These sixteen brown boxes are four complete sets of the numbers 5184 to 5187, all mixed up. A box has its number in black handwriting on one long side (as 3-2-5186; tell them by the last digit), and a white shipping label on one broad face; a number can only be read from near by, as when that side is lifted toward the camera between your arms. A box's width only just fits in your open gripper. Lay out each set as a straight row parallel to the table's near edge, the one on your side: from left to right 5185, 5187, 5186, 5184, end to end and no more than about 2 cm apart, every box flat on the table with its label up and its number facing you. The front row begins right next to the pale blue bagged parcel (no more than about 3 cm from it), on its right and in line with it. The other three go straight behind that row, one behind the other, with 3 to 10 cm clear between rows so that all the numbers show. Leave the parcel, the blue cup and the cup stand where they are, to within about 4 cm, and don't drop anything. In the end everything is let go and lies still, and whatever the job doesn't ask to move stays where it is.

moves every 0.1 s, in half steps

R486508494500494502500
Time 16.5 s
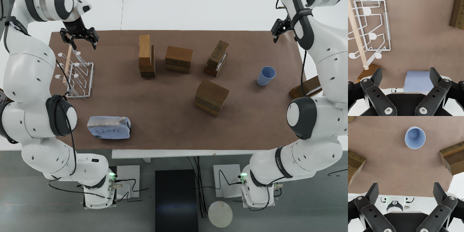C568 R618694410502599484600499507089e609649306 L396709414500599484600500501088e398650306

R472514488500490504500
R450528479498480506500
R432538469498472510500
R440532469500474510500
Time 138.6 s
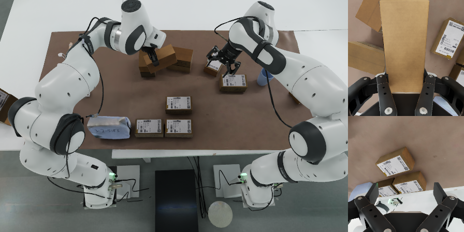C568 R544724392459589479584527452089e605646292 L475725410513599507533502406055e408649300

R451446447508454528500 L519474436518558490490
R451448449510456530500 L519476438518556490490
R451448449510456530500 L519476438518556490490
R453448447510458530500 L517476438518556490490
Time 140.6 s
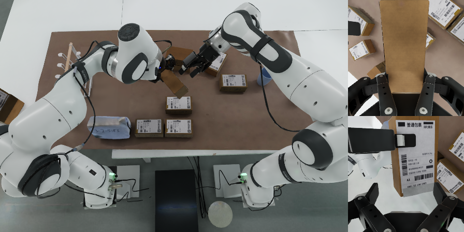C568 R507701372432564463556577531089e606646290 L491712381527595516423532445055e397647276

R490516470 L500488472510518490490
R490514470 L498488474508516488490
R490514470 L498490472508516490490
R492514470 L498490474508514490490
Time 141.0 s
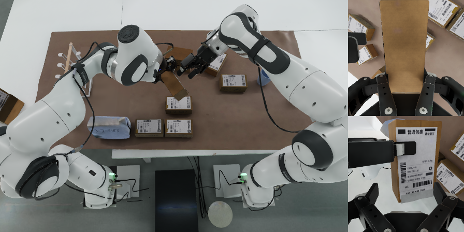C568 R506702371432564463555577531089e605646290 L492712379528594516419533452055e396647275

R494512472 L496490478508510488490
R498510474 L494492480506506488490
R502508476 L492494484504504488490
R502508478 L492494484504504490490
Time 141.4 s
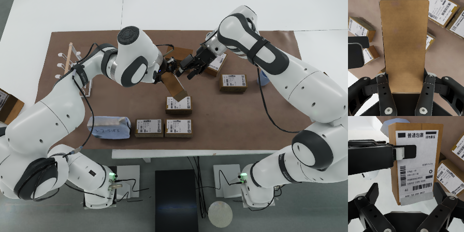C568 R505702370432564463555577532089e605646290 L492711378529594517418534454055e395647274

R502508478 L492494484504504490490
R502506478 L492496484502502492490
R504502482 L490498486502502494490
R504500488 L494500490
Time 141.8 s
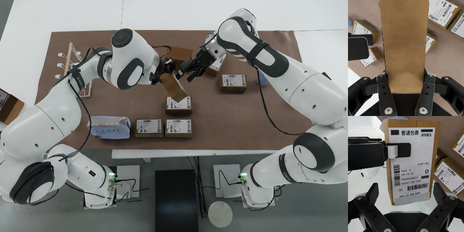C568 R505703368433564463556577531089e606646288 L491710376534592518419538456055e393647271

R504498496 L498502496
L502504500
L506502504
R498500504 L506502506
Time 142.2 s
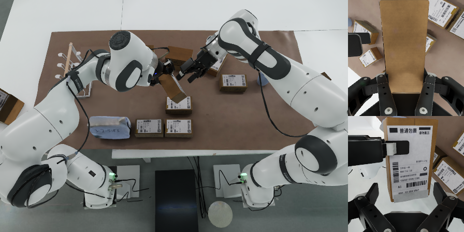C568 R505703367432564463556577531089e607646287 L491710375534592518419539456055e392648270

R498500504 L506500506
R498500504 L506500506
R498500504 L506500506
R498500504 L506500506
R498500504 L506500506
R498500504 L506500506
R498500504 L506500506
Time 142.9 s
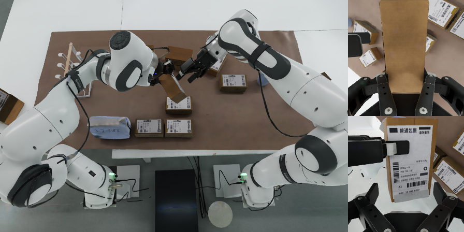C568 R505703367432564463556577530089e607646287 L491711376534592518419539456055e392648270

R498500504 L504500504
R498500504 L504500504
R498500504
R498500504
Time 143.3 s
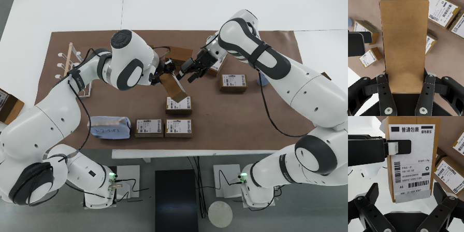C568 R505703367432564464556577530089e607646287 L492711377534592518419539456055e393647271

R498500504
R498500504 L498500496
L498500496
L498500496
L498500496
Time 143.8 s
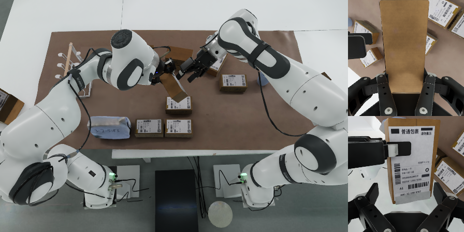C568 R505703368432564464556577530089e606646287 L492711377534592518419539456055e393647271

L496500496
L496500498
L496500498
L496500498
R504500494 L496500498
R504500492502502498500 L496500498
R494506486 L496500498
R482512480 L496500498
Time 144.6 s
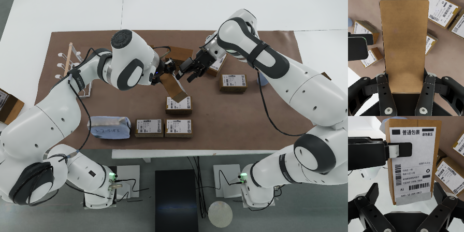C568 R504703367433564463556577531089e606646287 L492711376534592518419539456055e393647271

R474516476 L496500498
R470520476 L496500498
R478526482 L496500498
R488528488 L496500498
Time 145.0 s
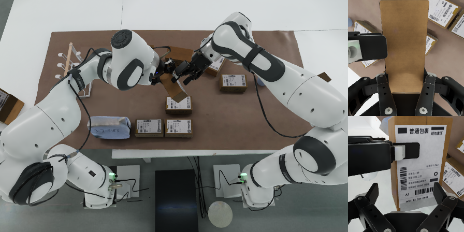C568 R500705365433565463557576531089e605646287 L492711376534592518419539456055e393647271

R500534494 L496500498
R506540500 L496500498
R510544502 L496500498
R514548504 L496500498
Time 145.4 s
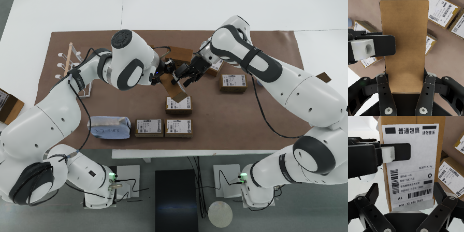C568 R500709365434565463558576529089e605646287 L492711376534592518419538456055e393647271

R514544504502500506500
R514540504502498508500
R512534502500498512500
R510530502498500516500
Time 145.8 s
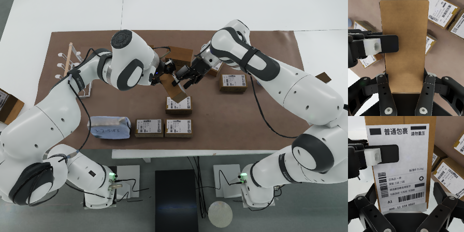C568 R501713365432562462556578528089e605646289 L492711376534592518418538456055e393647271

R506528498494500522500
R504526496492500526500 L498496500
R502522494490500526500 L500496500
R500520490490498526500 L500496500
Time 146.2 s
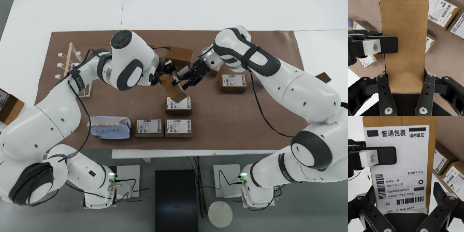C568 R499713365424551460546586523089e604646290 L491711376534592518419538456055e393648271

R496512486492498524500 L500496500
R492506484492498522500
R494498484494498516500
R496494484496496512500
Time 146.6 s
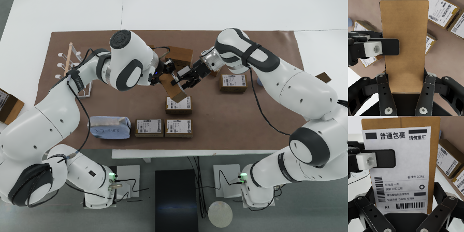C568 R497712364419542458538591518089e604646292 L491710376534592518419539457055e393648270

R500496484500496508500
R502500486502496506500 L502506502
R504502488502496506500 L502506502
R504502488502496504500 L502506502
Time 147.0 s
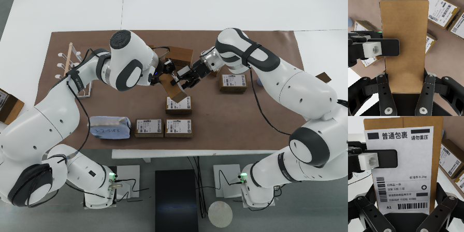C568 R496712364419540458537591517089e604646292 L491710376534592518419539457055e393648270

R504502488502496504500 L502504502
R506504488 L502504504
R506504490 L502502504
R504504490 L502502504
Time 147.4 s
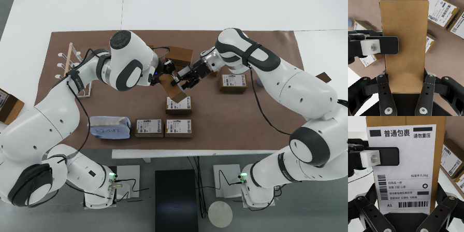C568 R497712363419540457535592518089e604646292 L491710376534592518419539456055e393648270

R504504492 L502502504
R502502494 L502502504
L502502504
L502502504
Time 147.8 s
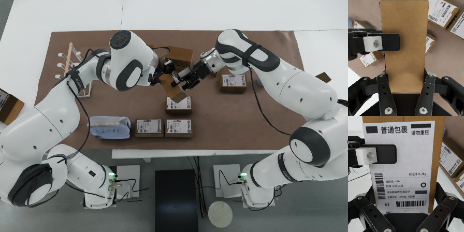C568 R497712363419539456535592519089e604646292 L491710376534592518419538456055e393648270

L502502504
L502502504
L502500504
L502498504
L502498502
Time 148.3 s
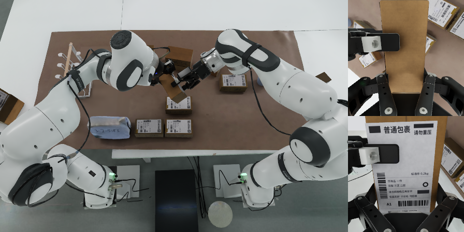C568 R497712363419539456535592519089e604646292 L491711376534592518419538456055e393648271

L502496502
L502496502
L502496502
L502496502
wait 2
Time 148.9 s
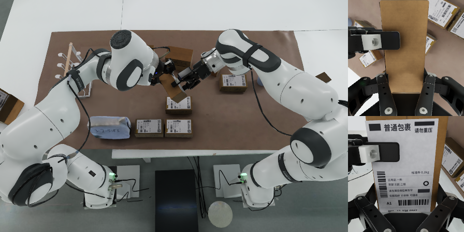C568 R497712362419539456534592519089e605646292 L491710376534592518419538456055e393648271

hold
hold
hold
R498502502500502500460
R498502502500502500460
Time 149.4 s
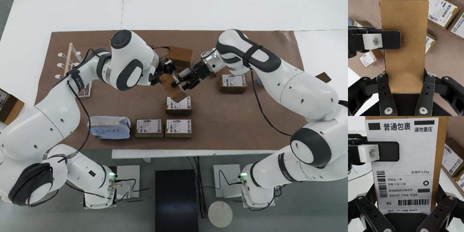C568 R497712362419539456535592519084e605646292 L491710376534592518419538456055e393648271

R498502502500502500460
R496500500500500500460
R496500500500500500460
R496500500500500500460
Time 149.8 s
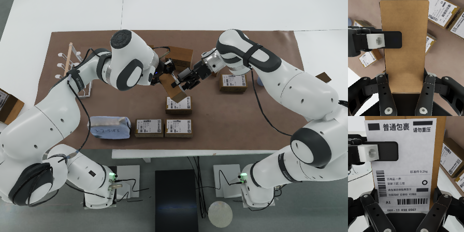C568 R497712363419539457535592518079e605646292 L491711376534592518418538456055e393648271

hold
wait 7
L502500500500498500533
L502498500500498500533
L498486496500498500533
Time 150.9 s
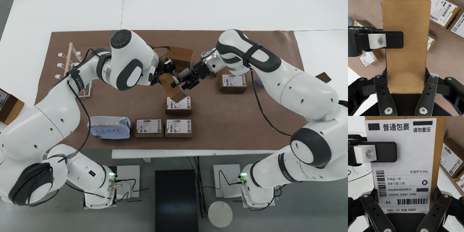C568 R497712362419539457534592519079e605646292 L491710376534592518419539456068e393648271

L492476494498500500526
R512498508 L480464490496496500514
R522494514 L468454488494494500500
R532494518496502494490 L458462495490484500500
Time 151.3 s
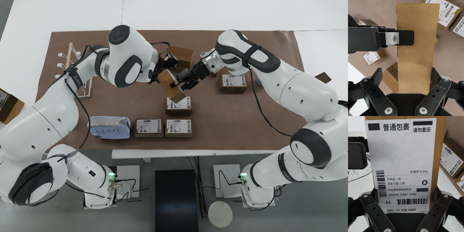C568 R496712363419539457535592519079e604646291 L492704377535592519420540455088e393648271

R540496520494504490490 L452472503486476498500
R550500519490508480490 L450496515482464498500
R556506517486508472490 L452516523478458496500
R560516511482512462490 L458530529476454496500
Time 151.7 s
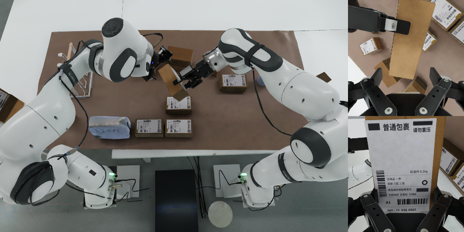C568 R500713366419542459541590511079e605646291 L486702381534592519431538439088e393647271

R560522509477514456490 L464538534474452494500
R558528509477518452490 L468542536472452494500
R556532511477522450490 L472544540472450492500
R554534513479524448490 L477540542472450490500
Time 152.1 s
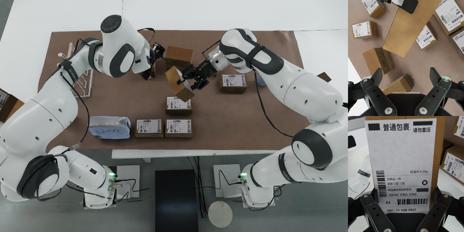C568 R506718367424552461559581495079e606646290 L482708387531593517450531419088e396647274

R552536511481526448490 L479538544474450490500
R552536511481528448490 L481536546474450490500
R554536511483528450490 L483534546476450490500
R556538511483530450490 L483534546476450490500
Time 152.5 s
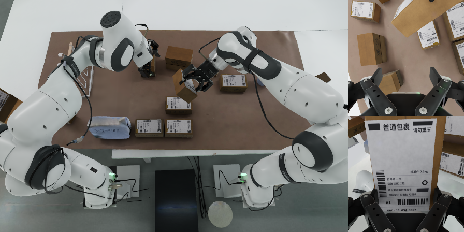C568 R510723368432564464573564477079e605646289 L478713394530594515474523406088e399647279

R558538511485532450490 L483534546476450490500
R558540511485534452490 L483536546476450490500
R560540509487534452490 L483536546476450490500
R562540509489536452490 L483536546476450492500
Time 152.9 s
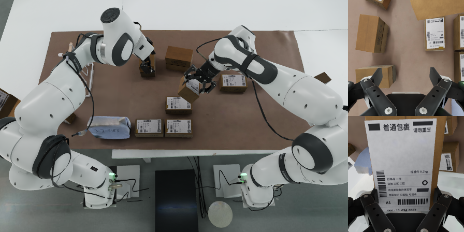C568 R515728370441574469579545458079e605646287 L475717402529595513500513401088e401647285

R562540509489538452490 L483536546476450492500
R562538509491538454490 L483534548478448492500
R562538509491540454490 L483534548478448492500
R564538511493540454490 L483534548478448492500
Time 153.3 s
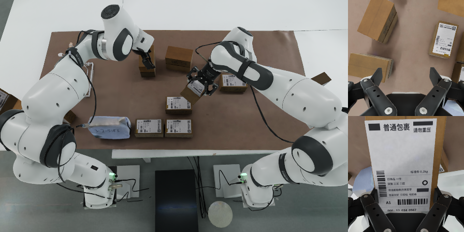C568 R520734371451583473576526440079e604646286 L472722409529595511526503404088e403647292

R564538511495542454490 L481536546478450492500
R564538513497542456490 L481536548478450494500
R564536513499544456490 L481536548478450494500
R564536513501544458490 L481536548478448494500
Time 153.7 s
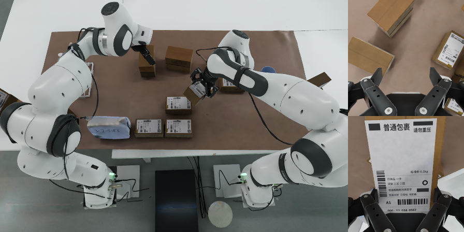C568 R525740373462590479564509424079e603646285 L469727416528595509551493414088e405648299

R564534513501544458490 L479536548478448494500
R560536513503544458490 L477536548478448496500
R558536513506546460490 L475534550478450496500
R552538513508546460490 L475534550478450498500
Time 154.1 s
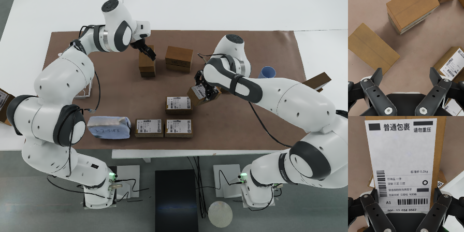C568 R529746373473595485545498411079e602646284 L466732423528596507571484432088e406650306

R548540511508546462490 L473536550478450498500
R542542511510546462490 L473536548478450500500
R538542512512548462490 L471536546478450500500
R534544514514546464490 L469536544476450502500
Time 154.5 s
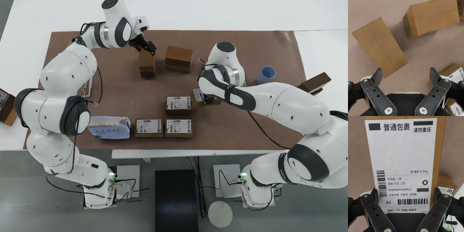C568 R532753373486599491522495403079e600646283 L464737431529596506586477455088e408653314

R530546516514542468490 L467536544476450502500
R528544518512534472490 L467534544476450502500
R526542522510528476490 L467534546476450502500
R522536524508520482490 L469540542478454504500
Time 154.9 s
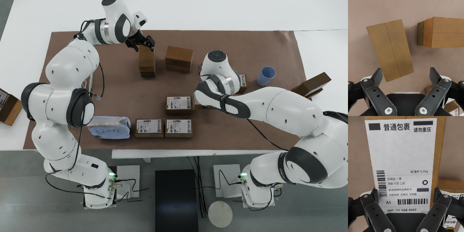C568 R533759372495600497503497400079e599646283 L460742438528596504595473482088e409657321

R520530526506512486490 L470542536480458504500
R518522526506506488490 L476534524484472504500
R518512526506502490490 L480534512488482504500
R516506524506500492490 L482532504490488504500
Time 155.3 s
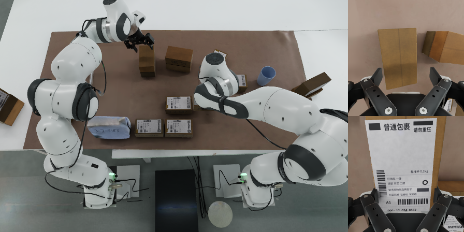C568 R534762372497600498498497400079e598646284 L459747443527596503596473499088e410660327

R516504522506500492490 L484530500492492504500
R516504522504500492490 L484528500494494504500
R516502522504500492490 L486520500496496502500
R512502518504498492490 L486520500
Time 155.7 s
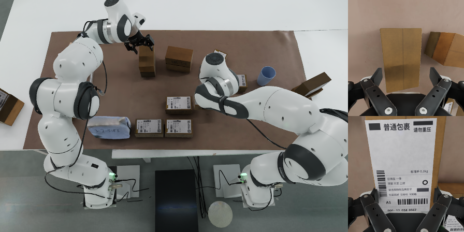C568 R535762374499600499498499400079e598646285 L458751443527596501596473502088e410661328

R506502514502498494490 L488520500
R500500510 L488522498
R496498508 L488524498
R496496506 L488520496
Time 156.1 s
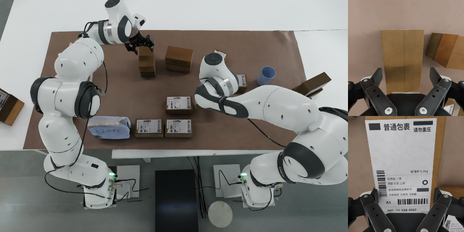C568 R536763375501600500499500400079e598646286 L458753444527596501596473502088e410662329

R496496502 L488516494
L488510494
L488506492
R504500496 L488506492
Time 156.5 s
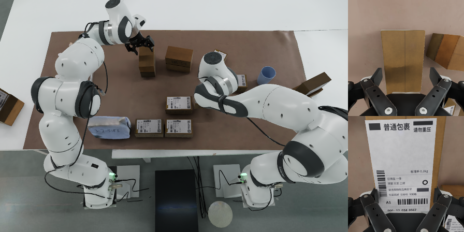C568 R535762376501600500499500400079e597646287 L458754444527596501596473503088e410662330

R504500496 L488506492
R504500496 L490506492
R504500496 L492504492
R504498496 L494502492
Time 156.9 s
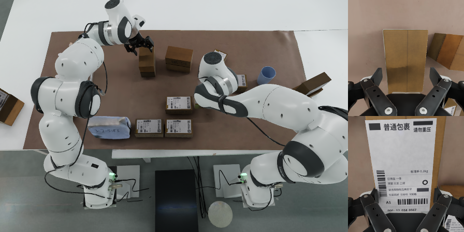C568 R535762375501600500499500400079e597646287 L457755444526596501596474503088e410662330

R502498498 L496500494
L498498496
L498496496
L498496498
L498496498
L500496498
L500496496
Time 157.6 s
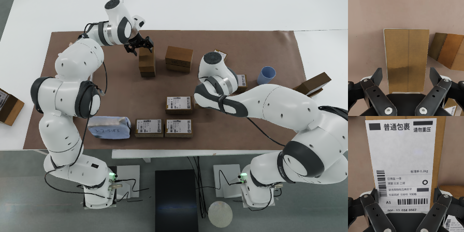C568 R536762375501600499499499400079e597646287 L457755444526596501596474503088e410662330

L500496496
hold
hold
hold
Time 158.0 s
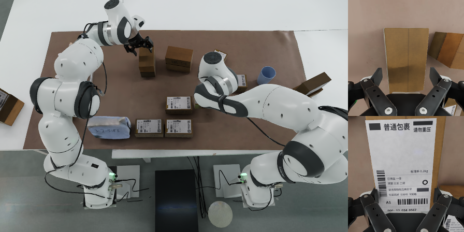C568 R536762375501600499499499400079e597646287 L457754443526596501596474503088e410662329

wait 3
L500512502
R502500498498500496490 L500524502
R502512498 L500532502
R500524500 L502538502
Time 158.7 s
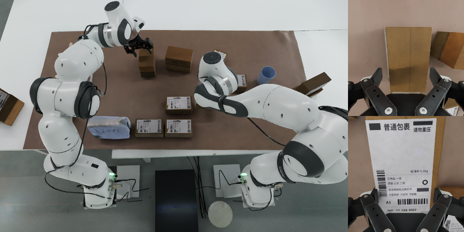C568 R536762375503600499498499400079e597646287 L456757442526597501597474503088e410662329

R498540500 L506534504
R496556500 L512530506
R496568502 L522522510
R492574504 L530516512
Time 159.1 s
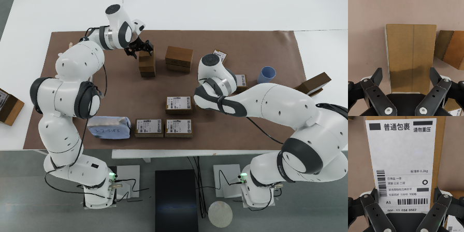C568 R537767375504600498498498400079e597647289 L456760442526597501597474502088e410662329

R492574504 L534514514498498502500
R492570502 L536514514
R492552502 L530514516
R492544502 L526514520498496506500
